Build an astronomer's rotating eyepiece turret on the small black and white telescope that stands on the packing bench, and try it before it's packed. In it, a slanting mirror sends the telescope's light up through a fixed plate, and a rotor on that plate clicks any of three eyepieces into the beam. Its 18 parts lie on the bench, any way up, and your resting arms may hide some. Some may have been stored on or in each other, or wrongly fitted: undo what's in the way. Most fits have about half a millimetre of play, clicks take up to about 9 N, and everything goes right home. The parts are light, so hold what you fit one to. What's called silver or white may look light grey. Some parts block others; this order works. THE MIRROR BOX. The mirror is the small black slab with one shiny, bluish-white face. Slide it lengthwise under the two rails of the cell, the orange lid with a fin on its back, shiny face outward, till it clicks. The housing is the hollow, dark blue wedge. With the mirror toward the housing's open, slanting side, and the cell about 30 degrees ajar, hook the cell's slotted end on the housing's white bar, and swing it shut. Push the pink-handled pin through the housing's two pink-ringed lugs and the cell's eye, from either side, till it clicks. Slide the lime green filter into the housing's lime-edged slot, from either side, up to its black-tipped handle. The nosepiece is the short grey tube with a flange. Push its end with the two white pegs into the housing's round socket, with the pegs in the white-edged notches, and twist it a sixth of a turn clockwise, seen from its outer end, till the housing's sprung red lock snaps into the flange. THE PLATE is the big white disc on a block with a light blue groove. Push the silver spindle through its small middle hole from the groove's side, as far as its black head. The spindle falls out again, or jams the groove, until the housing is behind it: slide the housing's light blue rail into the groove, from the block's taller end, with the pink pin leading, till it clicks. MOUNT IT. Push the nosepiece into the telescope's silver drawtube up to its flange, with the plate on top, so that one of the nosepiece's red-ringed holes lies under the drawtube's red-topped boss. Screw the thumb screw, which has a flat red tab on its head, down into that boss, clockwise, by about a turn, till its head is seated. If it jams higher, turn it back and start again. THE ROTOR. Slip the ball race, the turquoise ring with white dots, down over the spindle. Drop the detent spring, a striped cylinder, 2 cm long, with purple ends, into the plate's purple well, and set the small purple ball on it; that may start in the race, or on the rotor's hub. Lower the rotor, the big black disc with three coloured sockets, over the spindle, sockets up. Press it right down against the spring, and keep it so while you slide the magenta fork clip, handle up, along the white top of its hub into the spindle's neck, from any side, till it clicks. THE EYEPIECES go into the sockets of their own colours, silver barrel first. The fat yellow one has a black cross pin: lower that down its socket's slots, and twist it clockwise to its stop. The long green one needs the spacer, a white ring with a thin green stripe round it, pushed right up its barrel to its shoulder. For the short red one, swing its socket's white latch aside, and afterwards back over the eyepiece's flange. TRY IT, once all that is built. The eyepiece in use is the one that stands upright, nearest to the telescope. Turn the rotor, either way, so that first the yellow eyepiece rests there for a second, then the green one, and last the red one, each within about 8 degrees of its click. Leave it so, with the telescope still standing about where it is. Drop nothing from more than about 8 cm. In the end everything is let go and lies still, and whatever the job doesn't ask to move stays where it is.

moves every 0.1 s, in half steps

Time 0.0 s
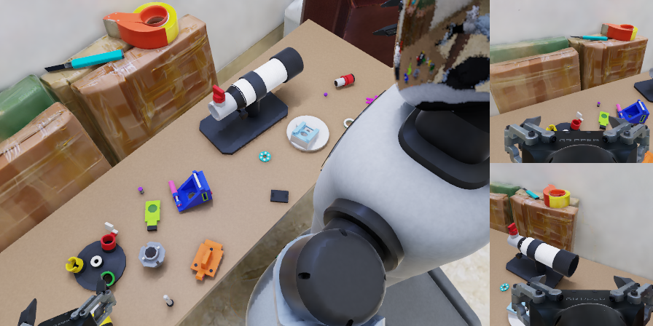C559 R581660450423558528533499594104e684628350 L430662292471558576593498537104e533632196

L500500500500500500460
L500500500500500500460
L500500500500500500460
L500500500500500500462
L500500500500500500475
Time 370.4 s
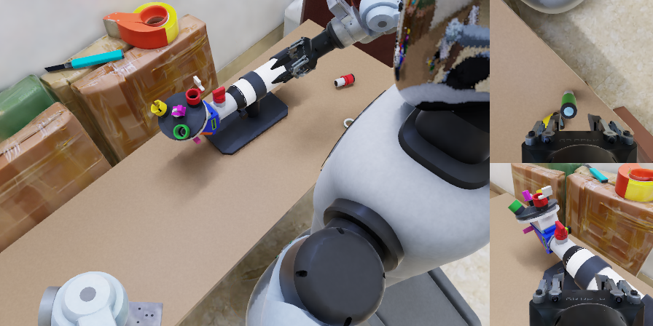C559 R522689428425565493495506600049e663611414 L439707275482598499501499400044e496620198

R581552450490490495500e554534434
R566540457493492498500e543528443
R553534461493494498500e534520451
R542528469495496497500e523514463
R524516482e513508478
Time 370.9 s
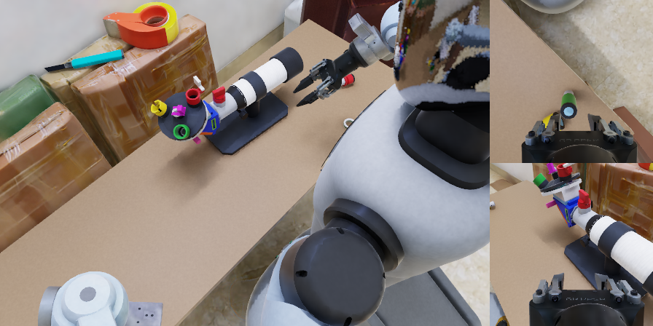C559 R536697419427566484489511599049e672617402 L439707275482598499501499400044e496620198

R510506494e505502490
R504504496
R503500500
hold
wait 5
R502504506e499500501
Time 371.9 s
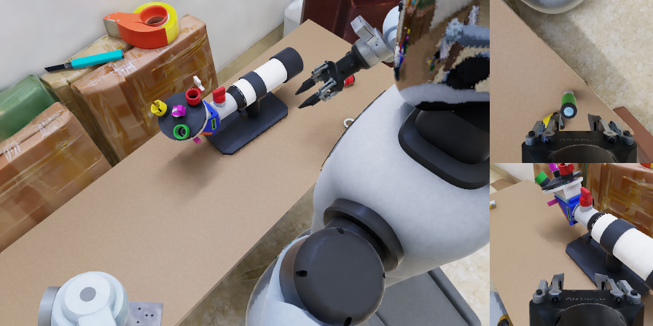C559 R537698418427567484489512599049e673617400 L439707275482598499501499400044e496620198

R511512522500500503500e501500499
R527526540502502506500e505500490
R550544557504502507500e509502484
R573560558505500509500e513502478
R596572560508500506500e513502475
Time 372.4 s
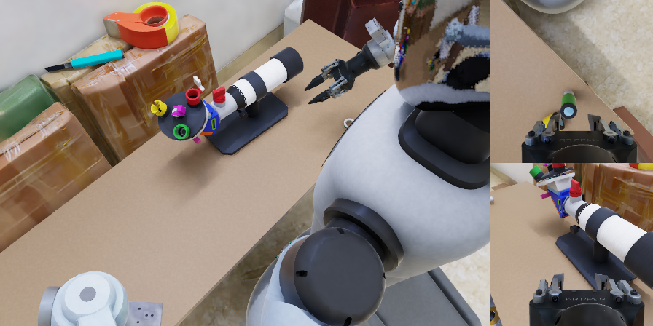C559 R547706427422561485486506599049e675617397 L439707275482598499501499400044e496620198

R616580547507496502500e514502474
R631582531507492499500e513500475
R639582515507490496500e513500475
R640578499505488493500e511500477
R627564489503490495500e508500479
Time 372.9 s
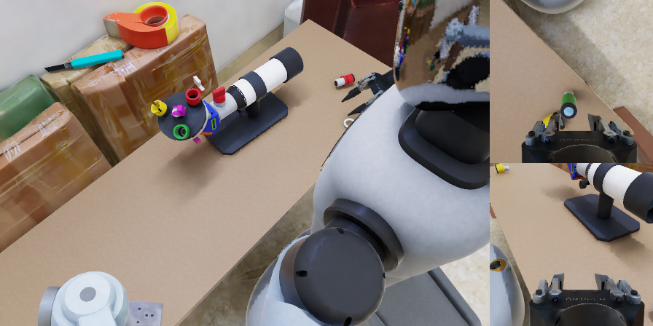C559 R578723430424562481475500597049e678617391 L439707275482598499501499400044e496620198

R603548486503492495500e507498483
R567532488500496494500e505498490
R527514497e501500499
R508504501
hold
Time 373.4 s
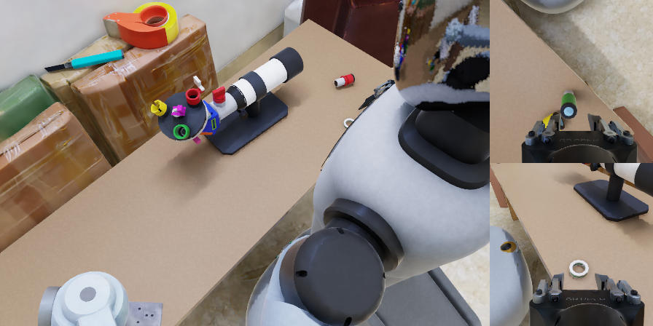C559 R589729429426564479473500596049e679617389 L439707275482598499501499400044e496620198

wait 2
R493510498 L502504506501506501500
R483516496 L502508511501512501500
R478516496499498501500 L509510513501512499500
R482512497 L506508510500510500500e489474502
R486512499 L502510506e486470502
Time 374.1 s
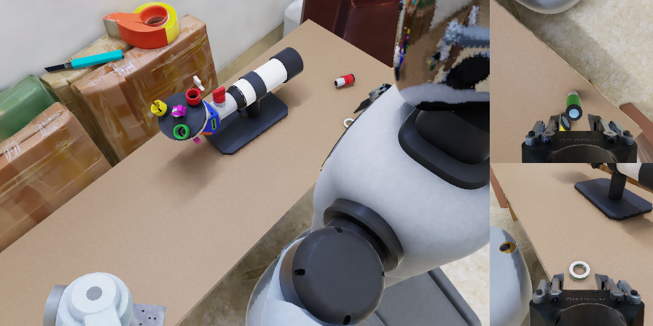C559 R586732428426564478472501596049e677618393 L439709278481598502494501400044e496618198

R487512498 L501510501
R485510498 L500512500
R489508499 L500510500
R489506499 L500512500
R489506499 L499512501e487484503
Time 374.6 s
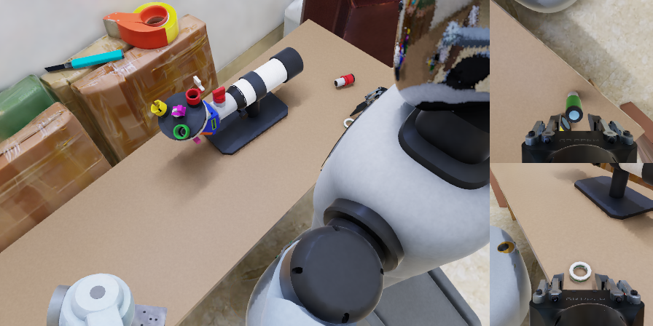C559 R584734427426564478472501596049e676618396 L439711278481598502493500400044e494616199

R489506499e499510501 L500514500e486482505
R489504499e500510500 L499512499
R492504499 L499510501
R492506499 L500510503
R493504498 L501510501
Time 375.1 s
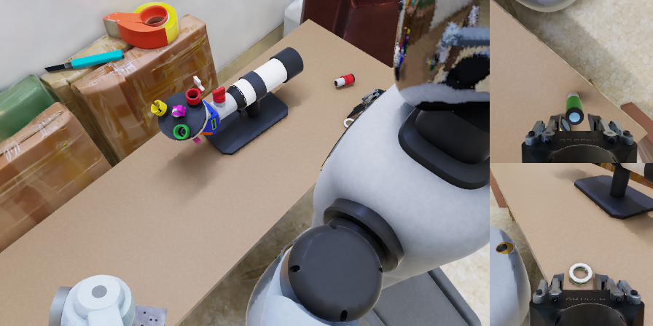C559 R582736426426564478472501596049e675619396 L439714278481598501493500400044e492614199

R496500501 L500510500
L500510500
L500510500
L500512500
L499512501
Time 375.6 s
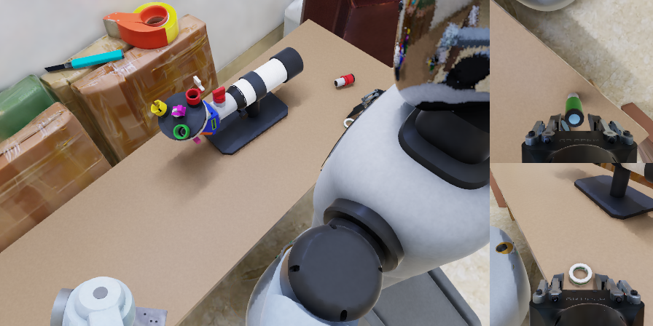C559 R582736426426564478472501596049e675619397 L438716278481598501493500400044e491614200

L501512501
L501512501
L501510501
R500500500500498500460 L500504500499500499460
R500500500500498500460 L500502500499500499460
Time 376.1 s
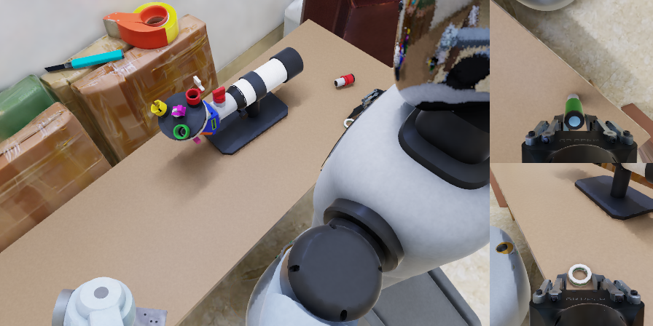C559 R581736427426564478472500596038e675619397 L438718278481598501494500400032e490613200

R500500500500500500461e503506492 L501502501500500500468
R500502500500500500465e505506490 L501500501500500500471
R500500500500500500465 L501500501500500500471
R500500500500500500465 L501500501501500499471
hold
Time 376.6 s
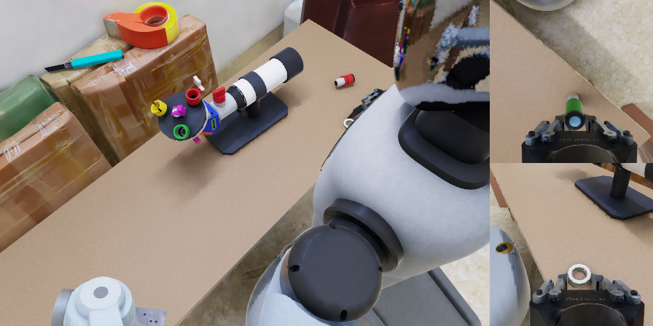C559 R581736427426564478472500596036e675620396 L438718278481598501493500400030e490613200

hold
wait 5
R500482500 L500482500
R500464500 L500464500
R477444486499492496490 L507444523503510503490
R455436473496486493490 L523438547504518502490
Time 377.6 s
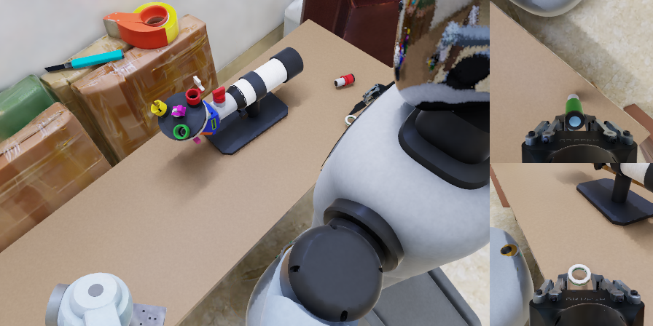C559 R580729425429566475469503595036e677619393 L441710280483598504490502401030e492614199

R449450473498486494490 L521458545504516502490
R462478478497490497490 L511480533503512503490
R473492479497492497490 L511492525503510503490
R473494481497492497490 L513494526503512503490
R471492483499492496490 L514494525503510500490e486484505
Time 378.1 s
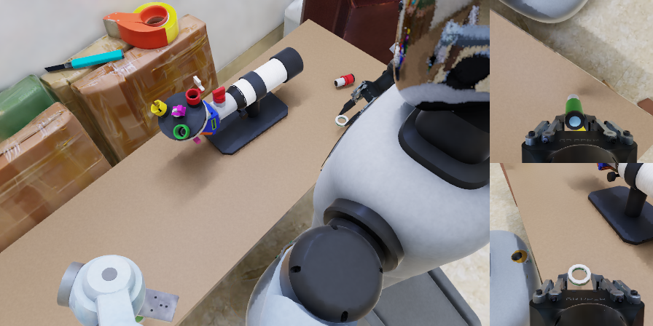C559 R572724421434568468462506592036e675616397 L446706289483598509480505402030e491614200

R470492484499492496490 L514496525503510500490e483484507
R470492484497492497490 L511496522501510501490
R475492487499494499490 L509496516500508503490
R480496486499494499490 L509496519501508501490
R475494484500494497490 L511496522501510501490
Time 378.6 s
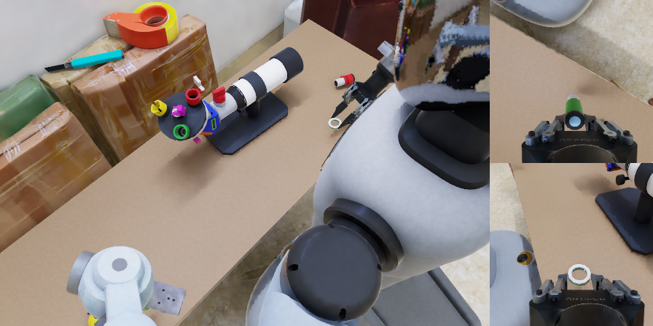C559 R566723417438570464458509590036e671615403 L449705294484598512473508404030e488612201

R471494483500494497490 L513496523501512501490
R470492481499492499490 L514496525501512501490
R473494481497492497490 L514496525503510500490
R473494481499492496490 L513496526503510500490
R473494481499494496490 L511496525501510501490
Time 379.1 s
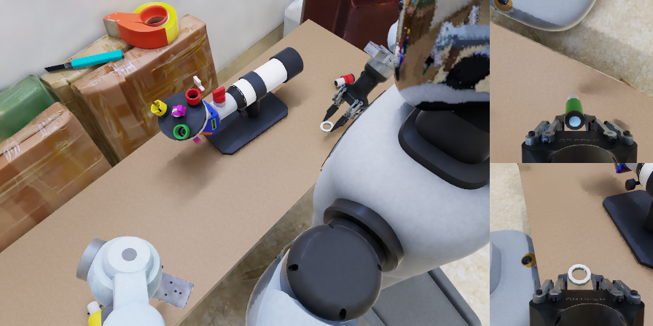C559 R560722414442571460453511588037e667613410 L453705300486598516465510407030e485612203

R478494485 L510496520501508501490
R480496483500494500490 L510496520501508501490
R476496482500492497490 L511496522501510501490
R471494480500492497490 L513496526501510501490
R471496480500494497490 L513496523503510500490
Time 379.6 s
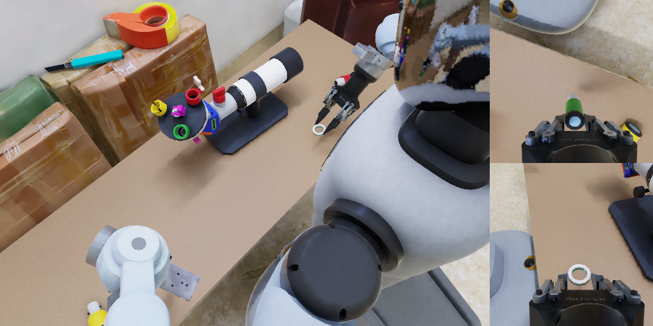C559 R554721410446573458449512585037e661610416 L457704306488597519458512410030e481612205

R476498479500494497490 L514494525503510500490
R476496479500494497490 L513496523501510501490
R476496479500494497490 L513496526503510503490
R481498482499494499490 L509496519503508503490
R481498482499494499490 L510496520501508501490
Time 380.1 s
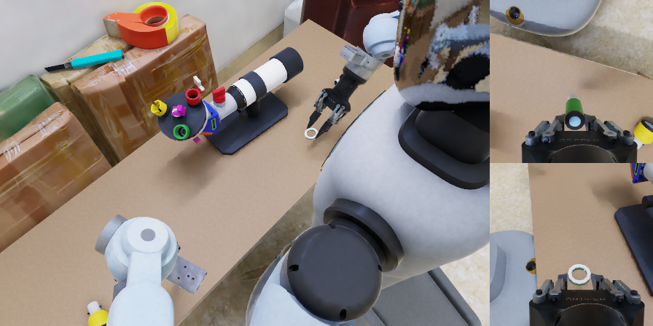C559 R548720407449574456446513583037e655607422 L460703311489597522452515414030e478612206

R480500480500496497490 L513496523503510500490
R476500479502494496490 L514496525503510500490
R476498476500494497490 L513496523501510501490
R476498479501494499490 L513496526501510501490
R477500477500494497490 L513496526504510502490
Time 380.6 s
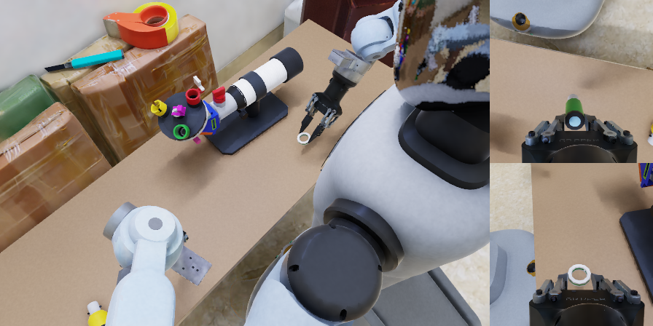C559 R543720402453576455443513581037e647605428 L464702318492596526445517419030e473611210

R474498477500494497490 L513496526504510502490
R480498483 L510496518501508501490
R481498482501496499490 L510496520501508501490
R479500479501494499490 L513496523501510501490
R474498477501494499490 L513496526503510500490
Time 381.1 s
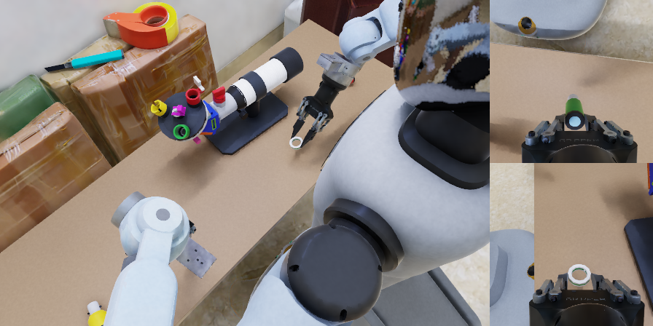C559 R538720399456577454440513579037e640603432 L468701323494596528439519423030e469611213

R476500479501496499490 L513496526503510500490
R476500476501494499490 L511496525503510503490
R476500476501494499490 L513496526503510503490
R474500477501494499490 L514496525503510500490
R483500481 L509496519503508500490
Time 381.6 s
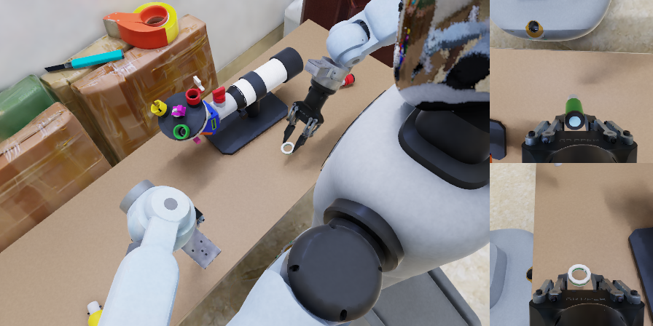C559 R532720395459579454438512577037e631601436 L472700329498595531433521429030e464610218

R483500481 L506496519501508501490
R479502479501496499490 L510496523503508503490
R476500476503494500490 L511496528504510502490
R476500476503494500490 L513496526504510502490
R477502475 L511496525501510501490
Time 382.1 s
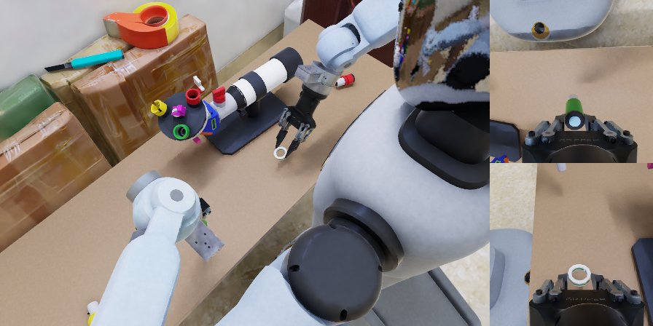C559 R527721391461580455435511576037e624601438 L476700334500594534428524435030e460609222

R475500474501496499490 L513496526501510501490
R476502476501494499490 L511496528504510502490
R483500481 L506496522504506502490
R483502483503498500490 L506496519501506501490
R480504483504498499490 L510496523501508501490
